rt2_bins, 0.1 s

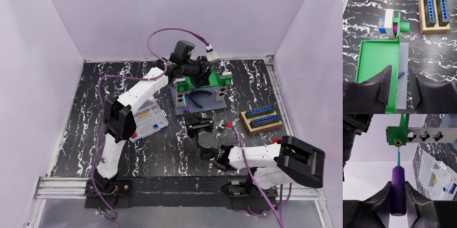R 251 -32 199, 98 17 -6, -5 -6 -100, 22. L 406 -121 234, 21 -84 -49, -97 -23 -3, 29. Camera -186 13 939, 51 2 -86, 1 -100 -2

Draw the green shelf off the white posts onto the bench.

0 128 128 128 128 128 128 255 128 128 128 128 128 128 171
